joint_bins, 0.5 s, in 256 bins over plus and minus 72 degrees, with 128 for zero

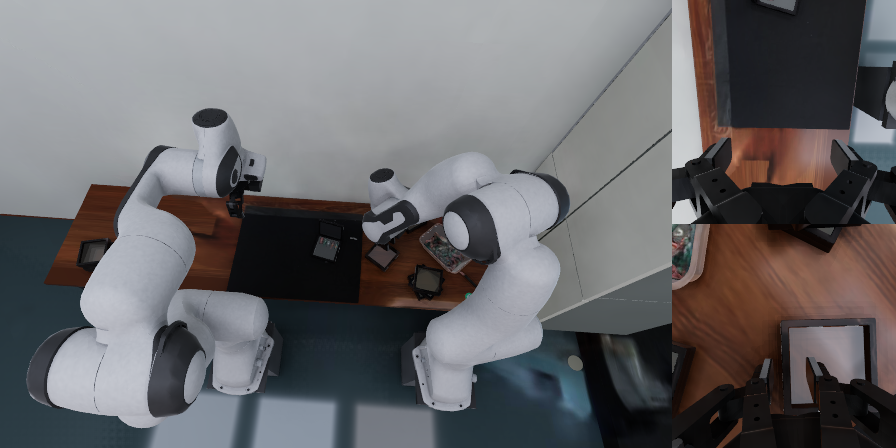R joints 12 14 14 -144 -15 142 120, 358 -142 43, -18 -20 -96, -81 59 3, 29. L joints 0 -41 -1 -154 1 113 44, 330 309 311, 1 2 -100, -100 0 -1, 85. Camera -178 17 1156, 47 3 -88, 7 -100 1

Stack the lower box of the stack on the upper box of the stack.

129 129 127 128 127 129 129 78 128 128 128 128 128 128 128 255
